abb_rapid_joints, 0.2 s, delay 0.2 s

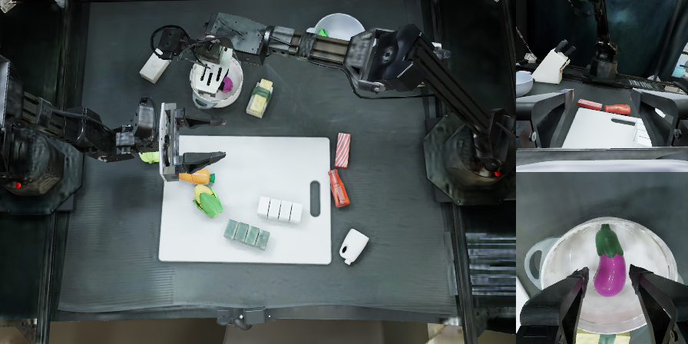R joints -20 47 -37 1 72 -5, 189 77 40, 3 12 -99, 97 -25 0, 39. L joints 1 10 65 -1 -79 -9, 13 60 162, 3 -100 7, -99 -2 17, 60. Camera -281 -12 1048, 25 0 -97, -2 -100 -1
T_ROB_R: MoveAbsJ [-20.2,46.6,-36.5,1.0,71.8,-4.6], vmax, fine, tool0;
T_ROB_R: g_MoveTo 39.2;
T_ROB_L: MoveAbsJ [1.0,9.8,64.8,-1.0,-79.1,-9.2], vmax, fine, tool0;
T_ROB_L: g_MoveTo 60.3;

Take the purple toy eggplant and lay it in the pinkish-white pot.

T_ROB_R: MoveAbsJ [-20.3,44.1,-47.8,1.2,84.4,-4.6], vmax, fine, tool0;
T_ROB_R: g_MoveTo 49.0;
T_ROB_L: g_MoveTo 61.0;
